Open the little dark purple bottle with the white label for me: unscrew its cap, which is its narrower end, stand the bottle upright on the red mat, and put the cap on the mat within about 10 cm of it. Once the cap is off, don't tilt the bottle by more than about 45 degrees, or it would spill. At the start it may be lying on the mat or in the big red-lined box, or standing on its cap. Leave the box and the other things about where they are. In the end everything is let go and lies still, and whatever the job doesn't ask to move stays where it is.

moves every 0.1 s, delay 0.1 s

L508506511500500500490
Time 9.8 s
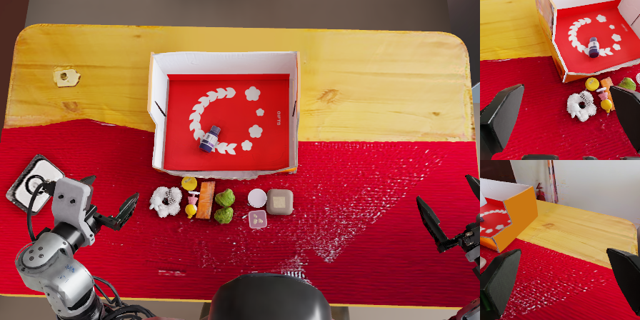C578 R574670267462531587592505539082e565677200 L438675269535561571592491463082e434671209

L515512523499500501490
L518514527499500501494
L521519524497501502490
L524522521496501503490
L524520519496501503494
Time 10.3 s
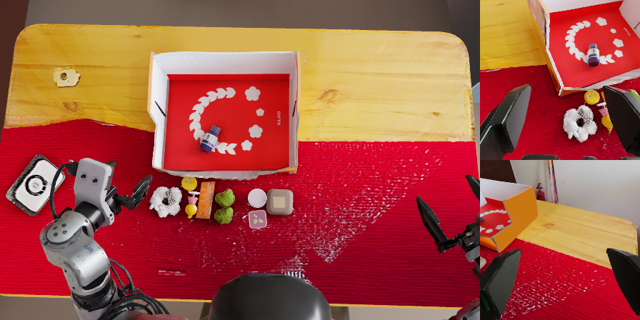C578 R574670267462531587592505539082e565677200 L445680277535562570592491462066e437674216

L526521517495501504489
L529522516494502505490
L527522515496503505494
L515513509497502504500
L506505504
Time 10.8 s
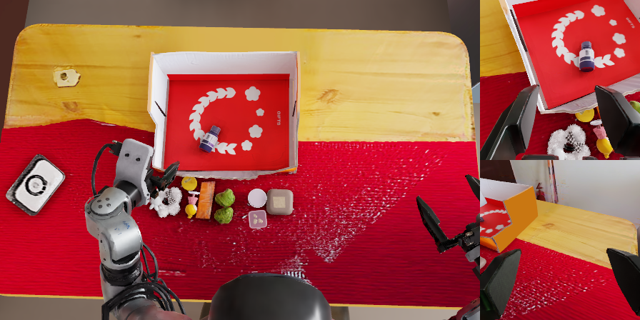C578 R574670267462531587592505539082e565677200 L456690284534568565591493459053e443678223

L501499502
L501497503
L501496503
L502497502
L502497502
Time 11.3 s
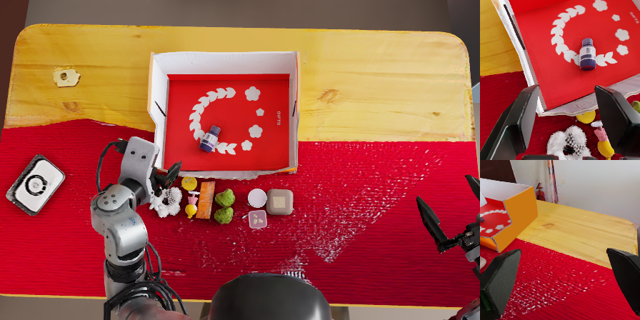C578 R574670267462531587592505539082e565677200 L457691284533570564591494459053e444678224

L502497502e497498500
L502496502e496497500
L502496502e496497500
L502496502e496497500
L501497502e496497499
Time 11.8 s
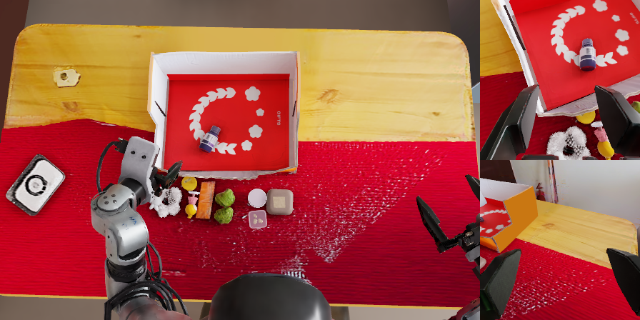C578 R574670267462531587592505539082e565677200 L457691285533569564591494459053e444678224

L501498501e496497499
L502498500
hold
hold
hold
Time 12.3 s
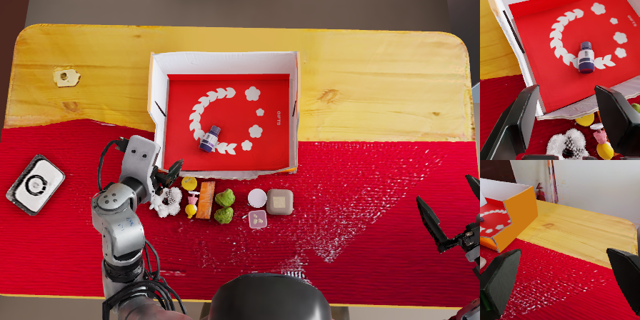C578 R574670267462531587592505539082e565677200 L457690285534569564591494459053e443677224

hold
hold
hold
L512505506500500501492
L524510513501501501492
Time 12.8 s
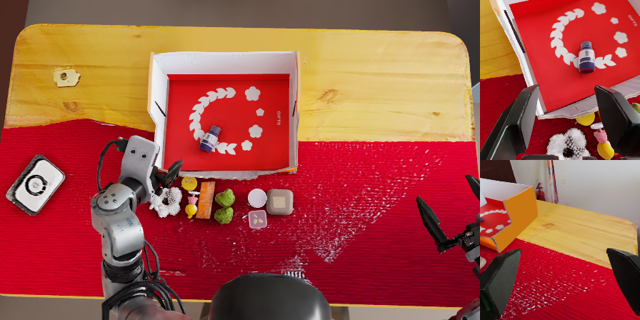C578 R574670267462531587592505539082e565677200 L457691285533569564591494459051e444678225

L522509512500501501495
L519510512
L518511512500501503500
L521511512
L513507508
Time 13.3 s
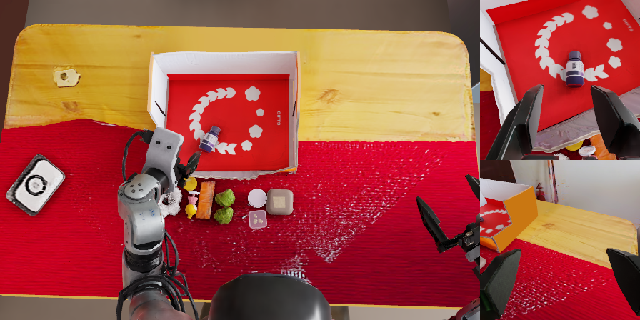C578 R574670267462531587592505539082e565677200 L467695290534569564590495458045e450680228

L511506508501501502500
L509507508
L511507508
L509506507502501501500
L508504506
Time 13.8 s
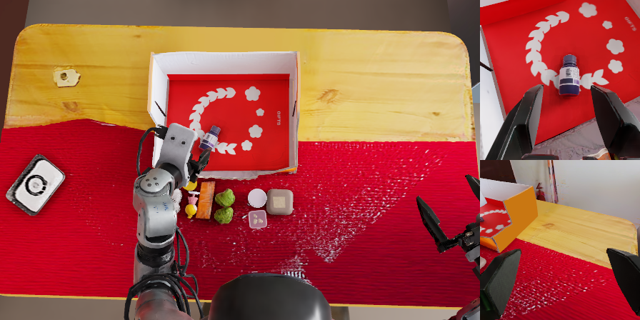C578 R574670267462531587592505539082e565677200 L470698292533570564590497457045e454682229

L507503505
L506504503500501502500
L507504503
L507504504
L506502504
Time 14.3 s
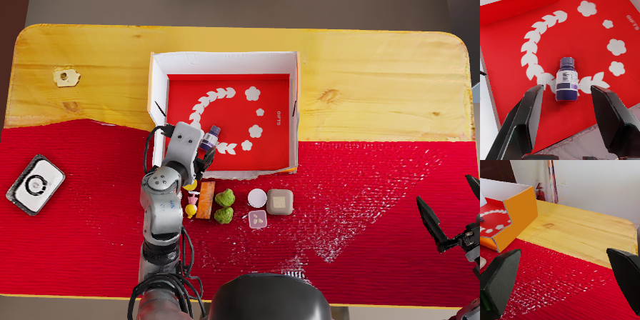C578 R574670267462531587592505539082e565677200 L472701294532570564590498457045e456682229

L504500503
L504498503
L504498502
L504498502
L504498502
L504498502
L504498502
L504498502
L503498502
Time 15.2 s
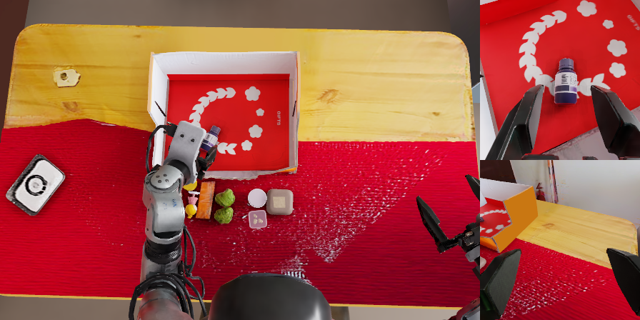C578 R574670267462531587592505539082e565677200 L473701294532570564590499457045e457682229

L502499501
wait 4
L502510503495501503500
L502521505490501505500
L501527504487501506500
Re505495491 L499526502487500506500
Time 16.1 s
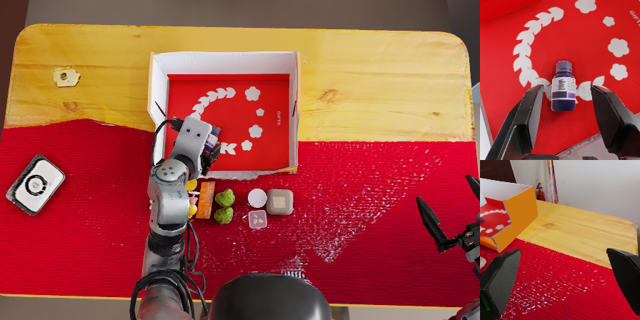C578 R574670267462531587592505539082e565677200 L475705296531575559589499455045e458681232

Re506494490 L499519502491500505500
R497499501 L498514501493500504500
R498498502 L498509500496500502500
L500505501
L499502501499499501460
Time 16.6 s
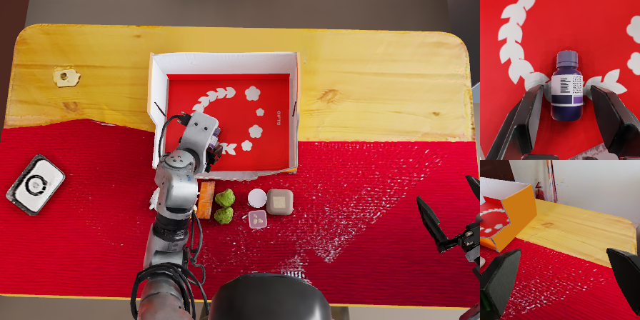C578 R574670267462531587592505538082e566676198 L474711296526582550589499455045e459680236

L499501500499499501460
L500502499499499500469
L499501499499500500475
L499501499500500500475
L499501499499500500475
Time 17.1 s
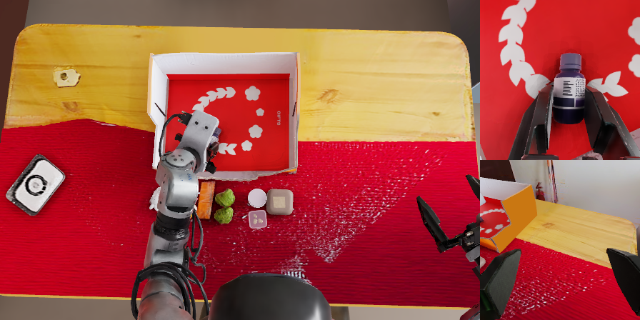C578 R574670267462531587592505538082e567676198 L474711297526583550589499455026e458680236

R486501501500494498493 L499490498502505498490
R473502502499488497493 L499479496505510497490
R463502503499483495489e507494497 L502471495509515495490
R461502503499482495493e509493498 L507471495510518493490
R460502503499481495489 L511473493511519493490
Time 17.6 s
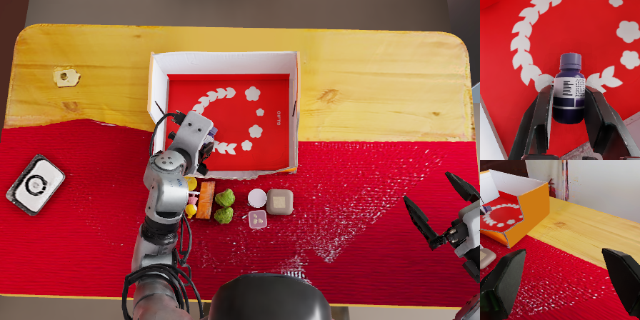C578 R566670268452534581587502550071e568675198 L473705296533579552584501446026e453678235

R460502503499482496492 L513474491511519493490
R461502503499482496489 L518479488511520493490
R461502503499482496492 L519482487511519493490
R461503503499482495489 L521485486511519493490
R462504503499483495492 L521486486512519493490
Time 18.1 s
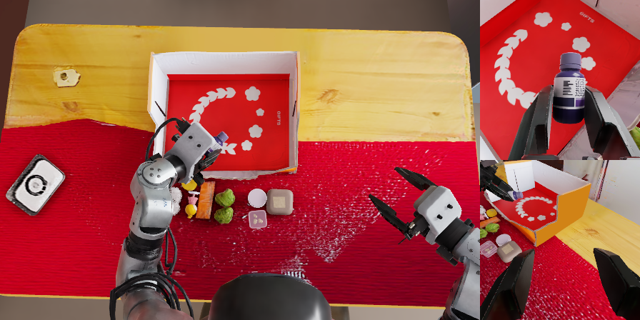C578 R549671270434538564569499572054e571673202 L479698291554567550566503425026e448678229

R463504503499483495489 L521488485512519493490
R464504503498483495492e507493523 L521488485512519493490
R464504503498483494491e507492525 L522488484512519493490
R464505503498484495495 L522489484511519493490
R462507502498483496500 L521490484511519493490
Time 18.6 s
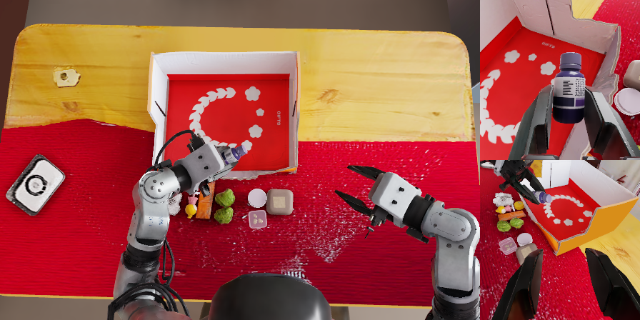C578 R533672271423545544547495588038e574671211 L488694285573554542543512410026e447680223

R464509503498483496500 L521491483510519493490
R478508503499489497500 L514494488506513495490
R482509503499491496500 L513495489506511496490
R483509503500491496500 L512496489505511496490e505504497
R480508504500490497500 L513495488506512495490
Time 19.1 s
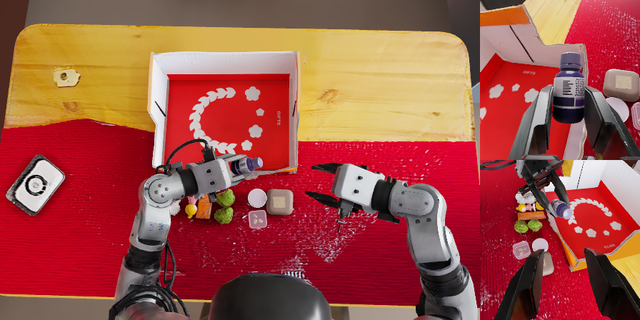C578 R521676271417550526528496596037e573669221 L496691280585544531523522405026e447681221

R488506503500494498500 L507498492503507497490
R490505503501495498500 L504498494503505498490
R491503504502495498500 L505498494503505498490
R490502504502495498500 L506499493503506498490
R492502504501495499500 L505499494502505498490
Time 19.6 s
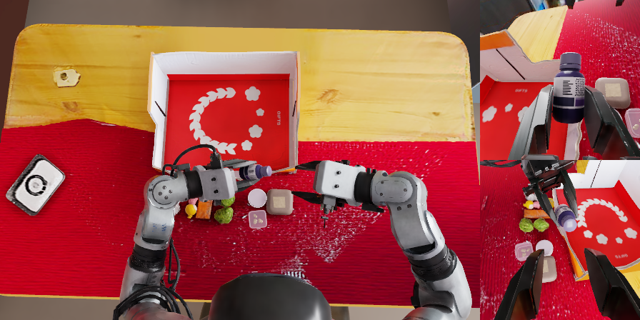C578 R515679272417553517518497598037e571669225 L500690277589539523513527405026e449682221

R493501504501496499500 L504499495501504498490
R493500504502496499500 L504498495501504498490
R493500504502497499500 L504498496501504497490
R493500504502497499500 L504497496501504497490
R495499504502497499500 L503497496501503497490
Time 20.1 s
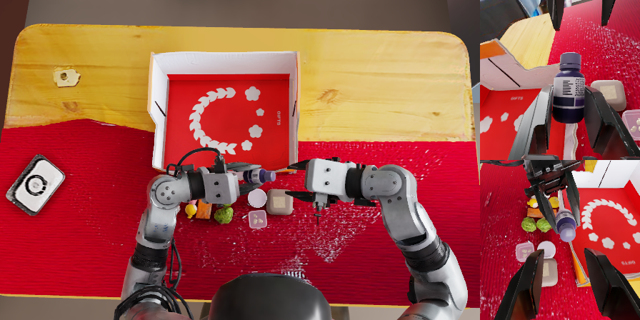C578 R512681272417554512512497599037e570669228 L501690275591537519508530405026e449682221

R497498503 L502497497
R498496503 L501497498
R499495504 L501498499
R499495504 L500498499
R499495504 L500498499
R499495504
R499495504 L500498499
R499495504 L500498499
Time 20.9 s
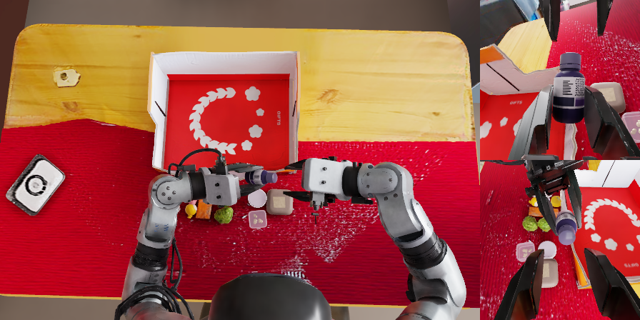C578 R512682272417555510510498599037e569669229 L502689275592536518506531405026e449682221

R499495504
R498495504
R499496503
R500497502
R500498501
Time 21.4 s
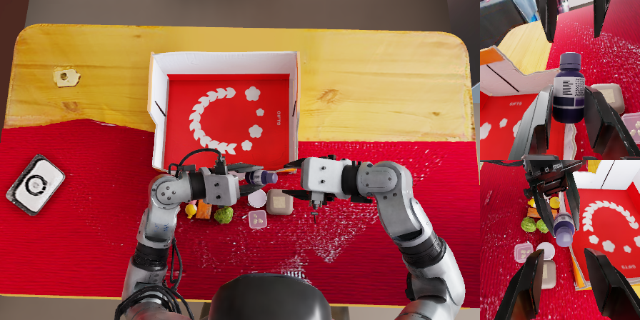C578 R511682273417555510510496599037e569669229 L502689275592535517506530405026e449682221

R500498501
R500498501
R500498501
R500498501
R500498501
R500498501
R500498501
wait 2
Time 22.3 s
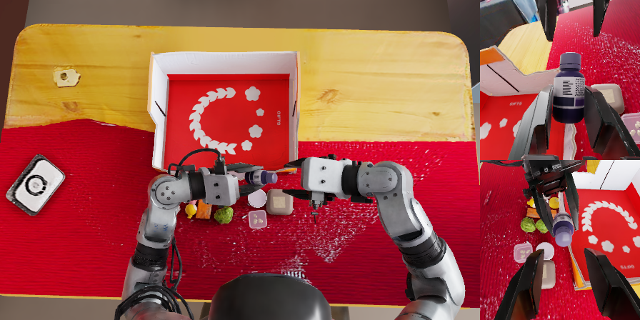C578 R511681273417555511510496599037e569669229 L502689275592535517507530405026e449682221

hold
R492503501502502502500
R486507501502503502500
R487508500502503502500
R491508500
R492508500
R493507500
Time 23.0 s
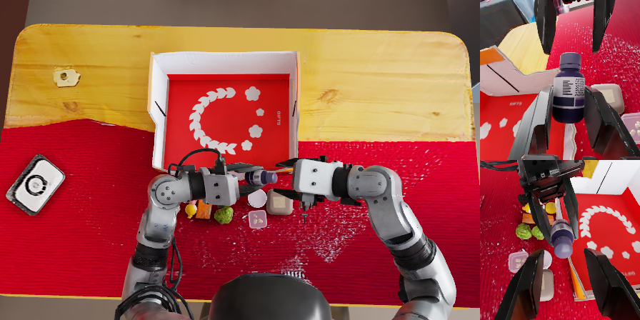C578 R507683273416552514513494599037e567671229 L502689275592535517507530405026e449682221

R495506500
R498503500500500499463
R498502500500500499463
R499502500500500499477
R499502500500500500483
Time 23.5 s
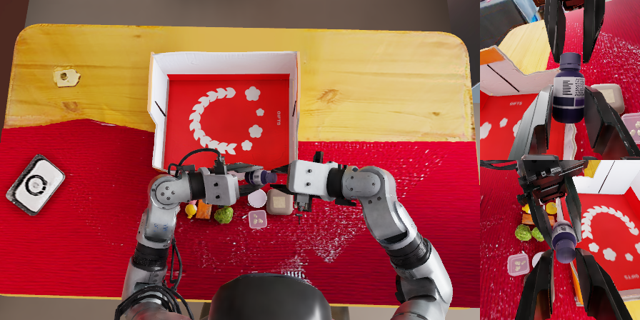C578 R506684273416552514513494599019e566672229 L502689275592535518507530405026e449682221

R499502500500500500483
R499502500500500500483
L500500500500500500521
L500500500500500500521
L500500500500500500518
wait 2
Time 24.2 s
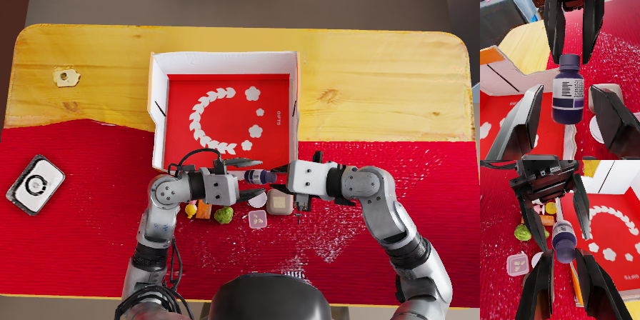C578 R505684273416552514513493599019e566671229 L502689275592535518507530405045e449682221

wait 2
R500499501501500493490 L501501502501497502500
R500499503502499486490 L501502504502494504500
R500498504503499480490 L501503506502492506500
R500500504503499479490 L500503506501491507500
R500501503503500479490 L500503507501490506500
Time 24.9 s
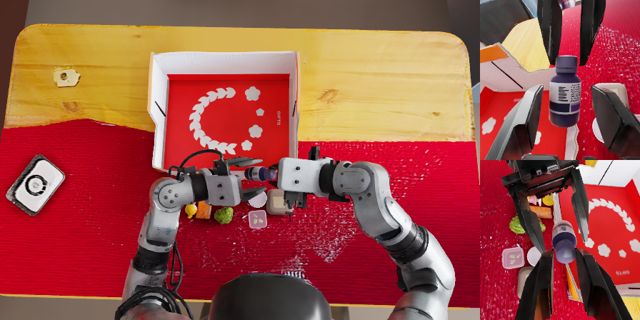C578 R505683275425564515510488599019e565667235 L502689276590538524511532406045e449682220

R501502503503500479490 L500503507501490506500
R501502504503500479490 L500503507500490506500
R502502505503501479490 L500503506499490506500
R503502504501501486490 L500502505499493504500
R504503502499502493490 L500501503500496503500
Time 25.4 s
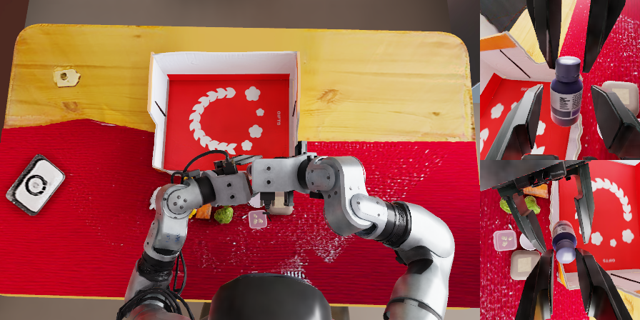C578 R504683276447583518503480598019e561658246 L503690278583544535521533408045e450683220

R503501502 L500501502
R502498503
R501497504 L499500502
R501497504 L499500502
R501497504 L499500502
R501496504 L499500502
R501496503 L499500502
R501496504 L499500502
R501496504 L499500502
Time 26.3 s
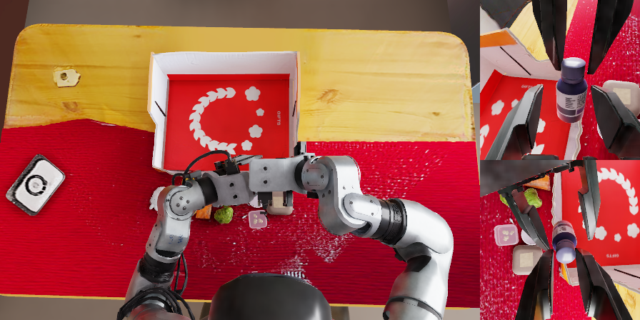C578 R505684276450585517503482598019e560656247 L503690278581546536522533408045e450683220

R501496504
R501496504
R501496504
R501496504
R501497504
R500498503
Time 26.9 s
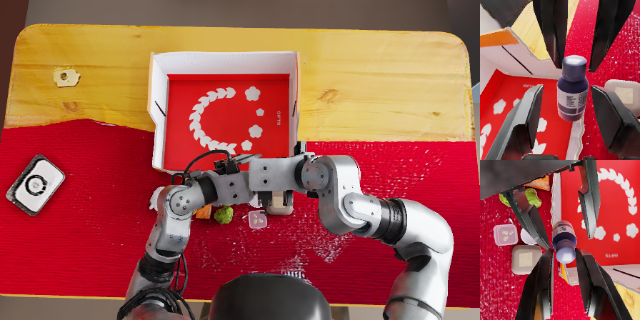C578 R505684276451585517503482598019e560656247 L502690278581546537523533409045e450683220

R500498502
R500498501
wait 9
L501502500
L503504500
L503503500500500499460
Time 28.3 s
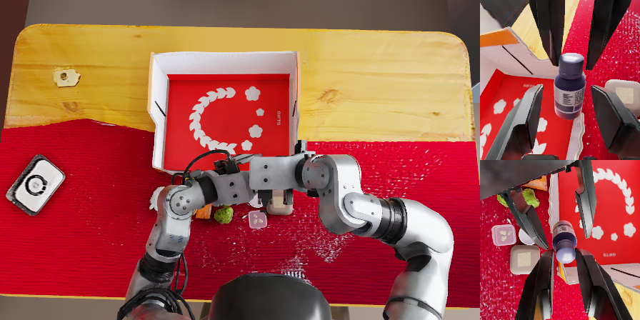C578 R505683277450585518503481598019e560656248 L503690279581546537523534409045e451683220

L502502499499500499460
L500501499499500500469
L500501499499500500475
L500501499499500500475
L500501499499500500475
R500500500511482496490
R500500500522464492490
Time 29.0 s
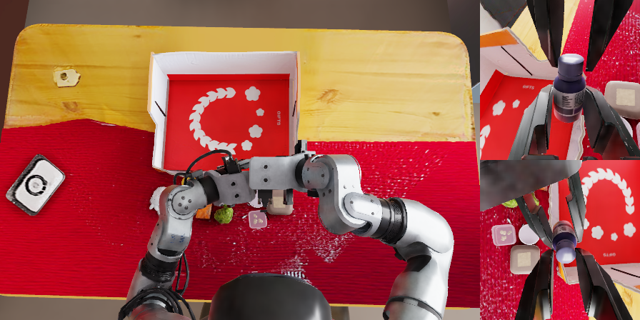C578 R505683277450585518502480598019e561655247 L503691279581545537523534409026e451683220

R499500499530450488490 L500502498
R499501498532447488490 L499503498
R499501498532447487490 L499503498
R499501498532446488490 L499503498
R499501498531446487490 L499503498
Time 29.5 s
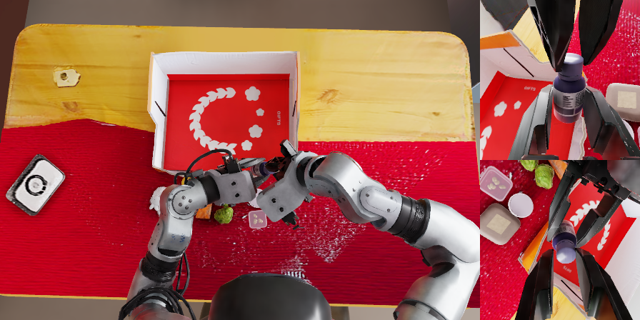C578 R505682277450584520438449560019e568650245 L503690279581545538524534409026e451683220

R500501497531446488490 L499503498
R500501497530447488490 L499503497
R500502496529447488490 L501501497
R500502496529447488490 L501501498
R501502496529447488490 L501501498
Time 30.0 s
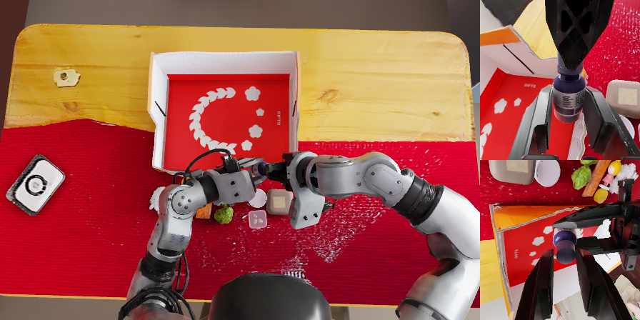C578 R504682277449583521415456470019e568644247 L503691279580546538524534409026e451683220

R502501497529448488490 L501501498
R502500497530448487490 L501500498
R502500497519466491490 L501500498
R502500499509484495490
R501500499501496498490
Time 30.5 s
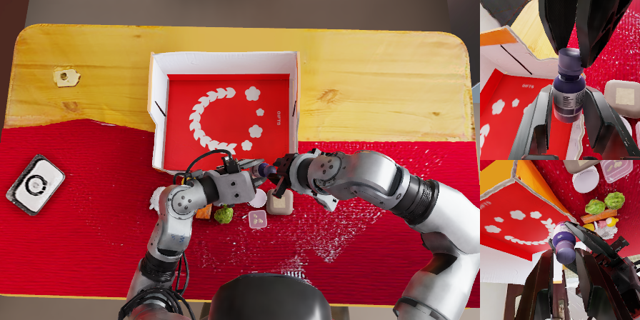C578 R505682276448583519453491412019e565642249 L503691279581546537523533409026e451683220

hold
hold
hold
hold
R502497499
R504493498
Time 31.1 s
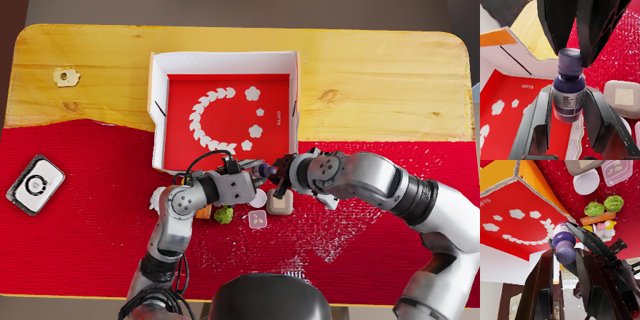C578 R505682276448584518455492411019e565641249 L503691278581546537523533408026e451683220

R506491498
R507489497 L499502501
R507488498 L497504501
R507487498 L495506502
R504491499 L497503501
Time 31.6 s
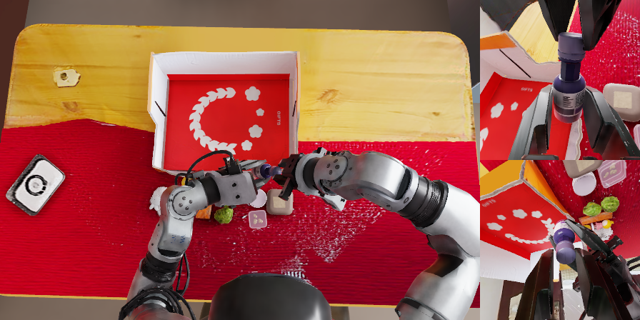C578 R507678276449584519455493411019e566639249 L503691278581546536523532408026e451683220

R500497497 L501496501
R498499497 L501497501
R498499498 L501496501
R498499498 L501496501
L501497501
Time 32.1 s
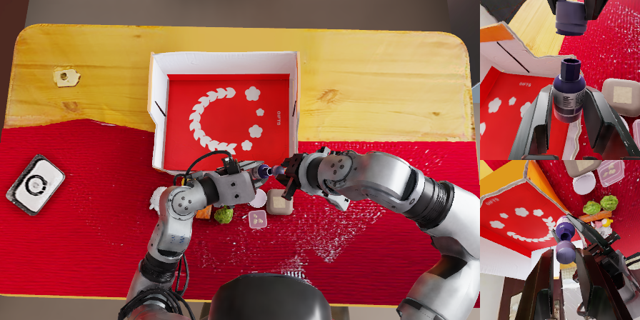C578 R508677275449584518455492411019e567638248 L503692278580547536523532408026e451683219

L501497501
L501496501
L501497501
L501497501
L501497501
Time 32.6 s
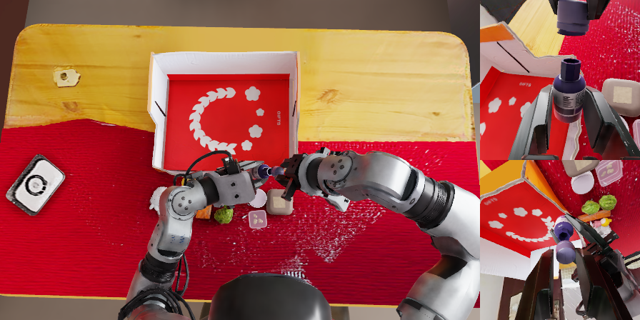C578 R508677275449584518455492411019e567638248 L503692278580547536523532408026e451683219

L501496501
L501496501
L501497501
L501497501
L501497501
L501497501
L501497501
L501497501
L501497501
L501498501
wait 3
R509507488499498495490 L505502488498498496490
R517512477498495490490 L509504476496496492490
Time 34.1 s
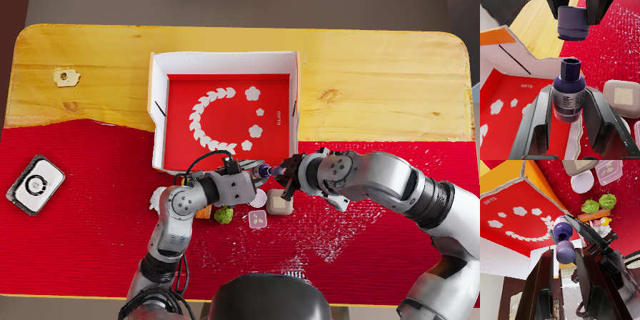C578 R508677275449584518455492411019e567638248 L503691278581546537524532408026e451683218

R521515471497493487490 L511505470495496491490
R522517469496491486490 L511503469496496491490
R524518467496491485490e507487494 L512503468496496491490
R524517470496492485490e507486494 L513503469496496491490
R523520469496492485490 L514502468496496491490
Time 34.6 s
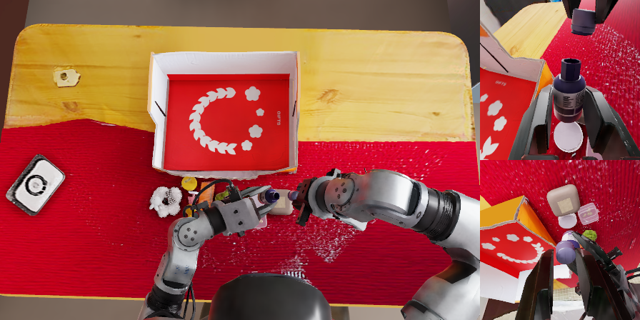C578 R516682264463592511463496407019e570636246 L507694265583538540535521409026e454684204

R522524467495492485490 L515503466496496490490
R522522471496493486490 L514502468496497490490
R518529477496492485490 L515504468496497490490
R515536483496492484490e486506511 L515507466495497489490
R512537487496493485490e483506513 L514509468495497490490
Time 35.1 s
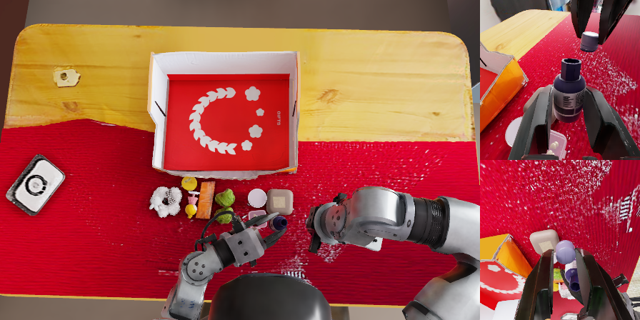C578 R523691252480598503475498403019e570635246 L511697253584530545544511411026e457681189

R512534495498495487490 L511512478497498492490
R508530499499497491490 L509515487498499494490
R506526502500498493490 L506518490497499495490
R506521502500498494490 L505515491496500495490
R506517501500498494490 L505511492497500496490
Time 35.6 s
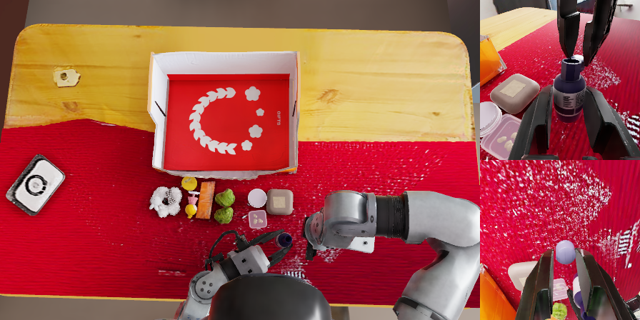C578 R525704250493600498482497402019e564640250 L514703247585525547548505412026e459678183

R506514500500499495490e493499504 L505509493497500496490
R505512500500499496490e494497504 L505508493497500497490
R505509500500499497490 L504505493498500497490
R504508499 L504504494498500498490
R504507500 L504505494498501498490
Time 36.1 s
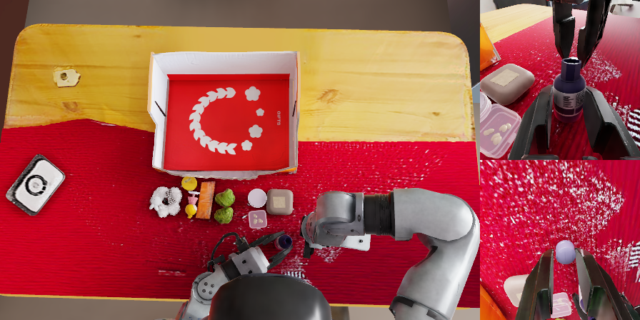C578 R525708250497600499482498402019e561641252 L514707246585524548549503413026e460678183

R504508500 L504506494498501498490
R504508499 L504506494498501498490
R504508499 L504505494498500498490
R504506499 L503505494497500498490
R504504499 L503504494496501499490
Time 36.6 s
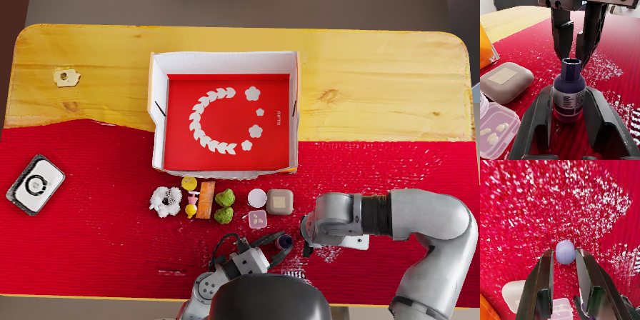C578 R525711250497600499483498402019e561642252 L514708246585522548549504413026e460679184

R504503498 L503504494496501499490
R504503498 L503504494496501500490
R504503498 L503504493496501499490
R504503498 L503504493496501500490
R504503498 L503504493496501499490
R504503498 L503504493497501499490
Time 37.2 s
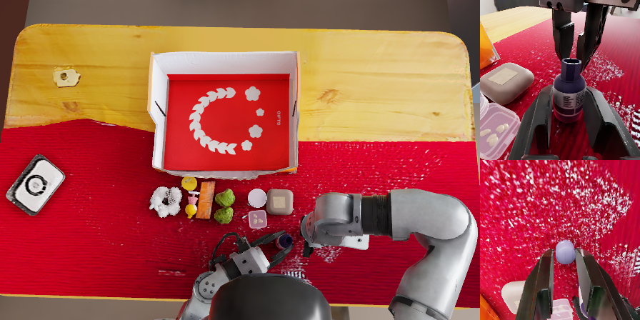C578 R525711250497600499483498402019e561642252 L514708246585522548549503413026e460679184

R504503498 L503504493497501499490
R504503498 L502504493496501500490
R504503498 L502504493496501500490
R504503498 L502504493496500500490
R504503498 L503504493497500499490
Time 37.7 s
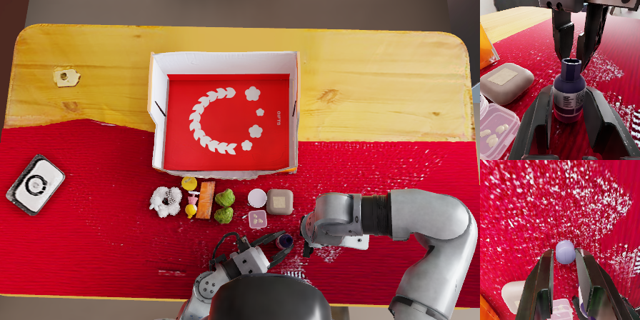C578 R525711250497600499483498402019e561642252 L515708246585522548548503413026e460679184

R504503498 L503504493497500499490
R504503498 L502504493496501500490
R504503498 L502504493496501500490
R504503498 L502504493496501500490
R504503498 L503504493496501499490
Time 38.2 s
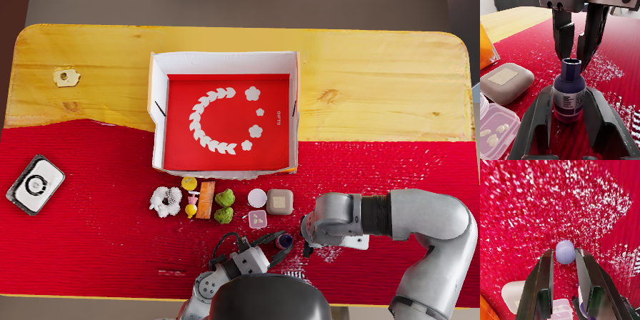C578 R525711250497600499483498402019e561642252 L515708246585522548549503413026e460679184

R504503498 L503504493496501499490
R504503498 L503504493496501499490
R504503498 L502504493497501500490
R504503498 L502504493497501500490
R504503498 L502504493497501500490
R504503498 L503504494497500500490
R504503498 L503503494497500500490
R504503498 L502504495
R504503498 L501504495
R504503498 L501503495
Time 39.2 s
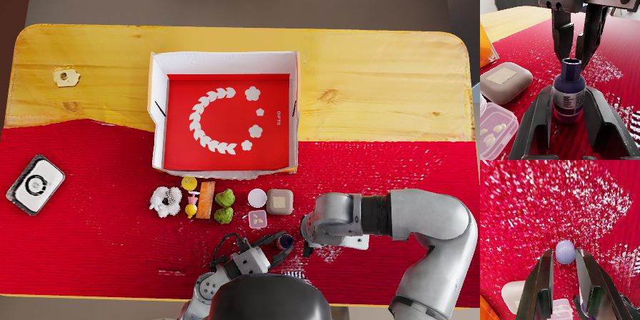C578 R525711250497600499483498402019e560642252 L515708246585521549549502413026e460679184

R504503498 L501503495
R504503498499499498521 L501503495498501500527
R504503498499499498521 L501503496498501500527
R504503498499499498517 L501502496498501500523
R504502498 L502500497499501500505
R504502498 L502499497
R504502499 L502498497
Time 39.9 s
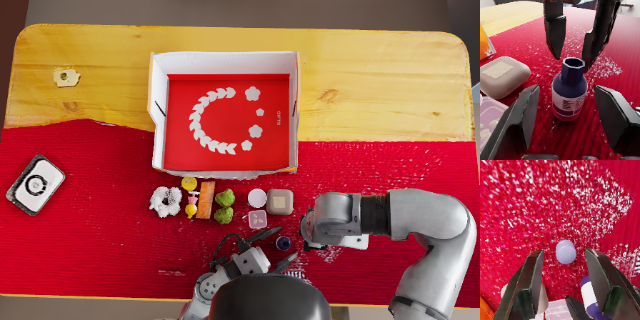C578 R525711250497600499483498402038e560642252 L515709246585523548549500413052e460679184

R504502498 L502498497
R503492500 L492495494
R501483501 L483491491
R505471502 L477480489
R509465502 L477471490
